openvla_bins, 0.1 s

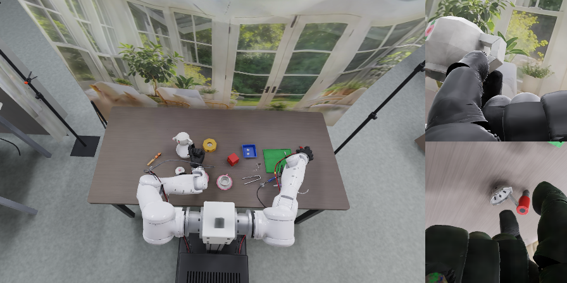R 583 66 1540, -16 -46 88, -97 -8 -22, 30, tips 8 -121 196, 12 -165 192, -3 -123 118, 10 -123 107, 24 -121 99. L -137 20 1415, -62 -77 -12, 56 -56 61, 8, tips -13 131 192, -16 148 189, -28 122 116, -12 121 111, 6 120 103. Camera 1408, 2 -49 -87

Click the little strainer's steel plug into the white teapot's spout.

129 128 132 130 128 128 87 128 128 128 128 128 128 128 128 128 128 128 128 128 128 128 127 126 128 124 137 121 0 128 128 128 128 128 128 128 128 128 128 128 128 128 128 128
